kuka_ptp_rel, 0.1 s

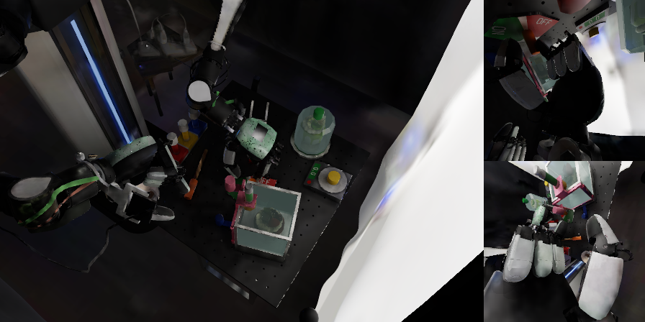R joints 13 -35 67 -122 73 -22, 454 -223 237, 38 7 -92, 18 -98 0, 37, tips 41 105 69, 45 41 75, 24 75 5, 38 75 -8, 53 71 -22. L joints 23 -93 66 86 74 -59, 478 -19 39, 23 -65 -72, 95 32 1, 30, tips 22 -101 76, 22 -44 77, 16 -73 12, 32 -74 0, 49 -73 -10. Camera 724 -396 902, -28 41 -87, 82 57 0

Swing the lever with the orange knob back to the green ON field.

R: PTP_REL {A1 -0.39, A2 0.62, A3 -0.17, A4 0.32, A5 0.25, A6 -0.49}
R: GRIP(43.7)
L: PTP_REL {A1 0.02, A2 -0.50, A3 0.16, A4 -0.07, A5 0.54, A6 -0.13}
L: GRIP(26.7)
